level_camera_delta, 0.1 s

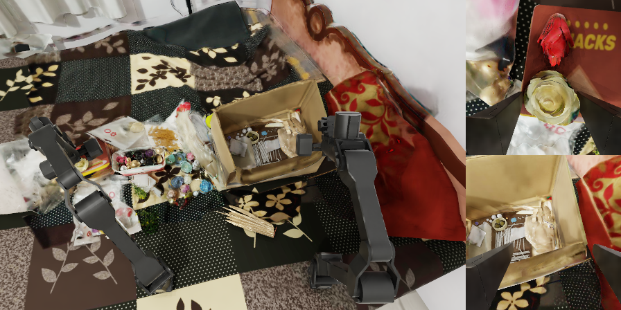R 265 687 487, 0 66 75, 100 -1 1, 86. L -548 837 488, -12 97 22, 84 -2 55, 59. Camera 975, -1 85 53, 100 1 0

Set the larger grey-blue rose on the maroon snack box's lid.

R500500500500500500500 L504487497502503501501
